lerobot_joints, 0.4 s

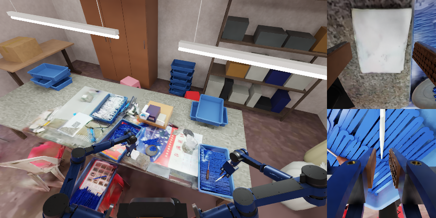R joints -23 -8 -117 -73 -60 -96, 317 -541 127, -7 12 -99, -87 -49 0, 17. L joints 10 71 -57 -95 69 -111, 543 223 50, 0 -1 -100, 87 -49 1, 74. Camera -105 -18 1298, 71 -3 -71, -1 -100 3
{"right_j1.pos": -23.4, "right_j2.pos": -8.1, "right_j3.pos": -117.3, "right_j4.pos": -72.6, "right_j5.pos": -59.6, "right_j6.pos": -96.2, "right_grip.pos": 23, "left_j1.pos": 9.6, "left_j2.pos": 70.8, "left_j3.pos": -57.5, "left_j4.pos": -95.4, "left_j5.pos": 68.6, "left_j6.pos": -111.1, "left_grip.pos": 98}

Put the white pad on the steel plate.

{"right_j1.pos": -23.4, "right_j2.pos": -8.1, "right_j3.pos": -117.3, "right_j4.pos": -72.6, "right_j5.pos": -59.6, "right_j6.pos": -96.2, "right_grip.pos": 22, "left_j1.pos": 10.1, "left_j2.pos": 71.2, "left_j3.pos": -57.3, "left_j4.pos": -95.0, "left_j5.pos": 68.1, "left_j6.pos": -111.0, "left_grip.pos": 100}
